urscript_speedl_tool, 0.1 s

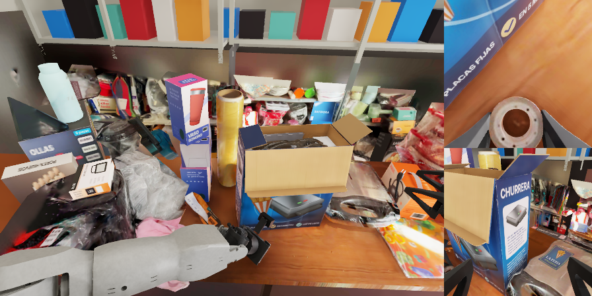R 493 395 404, -65 7 76, 76 0 65, 89. L 122 697 416, 45 78 43, 68 1 -73, 45. Base. Camera 711, 0 58 82, 100 0 0

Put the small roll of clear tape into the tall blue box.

speedl(in_tool([0.000, 0.000, 0.000, 0.00, 0.00, 0.00]), a=5) # right
rq_move(4) # right
speedl(in_tool([0.003, -0.001, -0.013, 0.01, 0.01, -0.02]), a=5) # left
rq_move(255) # left
set_base([0.000, 0.000, 0.00])
